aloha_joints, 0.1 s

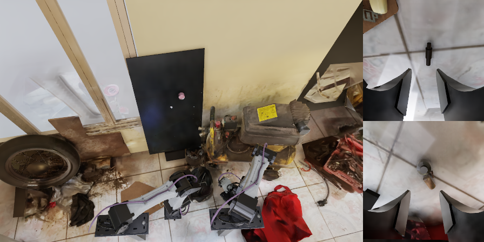R joints -32 189 56 48 -17 -70, 155 -304 82, 24 20 -95, 63 -78 -1, 51. L joints -61 192 73 30 -9 -62, 92 49 44, 15 5 -99, 1 -100 -5, 42. Camera -148 -25 1443, 54 -1 -84, -5 -100 -2
[-1.071, 3.351, 1.278, 0.532, -0.150, -1.074, 0.49, -0.559, 3.296, 0.980, 0.843, -0.298, -1.227, 0.59]

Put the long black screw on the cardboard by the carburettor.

[-1.074, 3.347, 1.271, 0.573, -0.150, -1.077, 0.47, -0.559, 3.296, 0.980, 0.843, -0.298, -1.227, 0.59]
